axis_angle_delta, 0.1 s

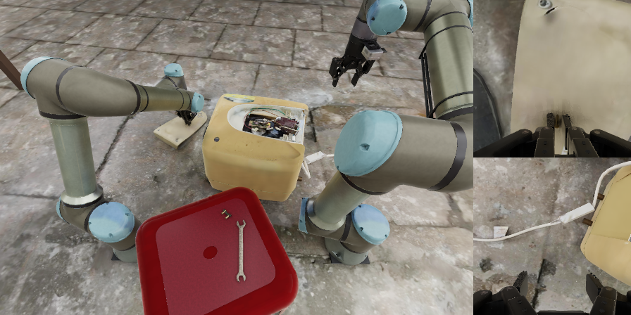R 451 -377 399, -1 0 -100, -17 99 0, 70. L 611 276 54, 5 -1 -100, 38 92 1, 12. Camera -271 1 888, 61 1 -79, 1 -100 -1

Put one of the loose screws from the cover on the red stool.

right position: 0.0 0.0 0.0; rotation: 0.19 0.77 -0.60 0.1; gripper: 7.0
left position: 0.0 0.0 -0.2; gripper: 1.2
